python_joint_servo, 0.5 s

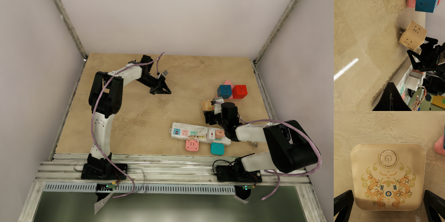R joints 18 80 16 27 2 1, 316 -210 42, 77 21 -60, 27 -96 1, 73. L joints -20 128 98 -45 56 -13, 394 18 97, -14 -83 -54, -16 -51 84, 0. Camera -157 41 838, 51 -1 -86, 1 -100 2
right.servo_j([0.315, 1.393, 0.279, 0.473, 0.029, 0.012])
right.gripper.move(0.073)
left.servo_j([-0.346, 2.234, 1.711, -0.790, 0.984, -0.230])
left.gripper.move(0.000)

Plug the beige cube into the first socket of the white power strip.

right.servo_j([0.313, 1.503, 0.339, 0.574, 0.033, 0.009])
right.gripper.move(0.074)
